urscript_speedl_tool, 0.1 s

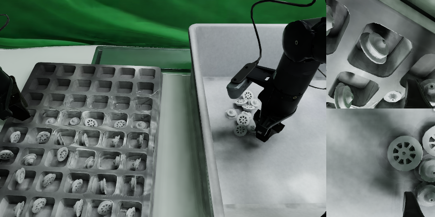R 215 473 364, -2 100 -1, 63 2 78, 34. L -293 464 404, 23 97 12, -46 0 89, 25. Camera 509, 1 75 66, 100 -1 0

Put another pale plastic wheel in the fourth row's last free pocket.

speedl(in_tool([0.000, 0.000, 0.000, 0.00, 0.00, 0.00]), a=5) # right
rq_move(171) # right
speedl(in_tool([0.005, -0.004, 0.002, 0.00, 0.00, 0.00]), a=5) # left
rq_move(246) # left
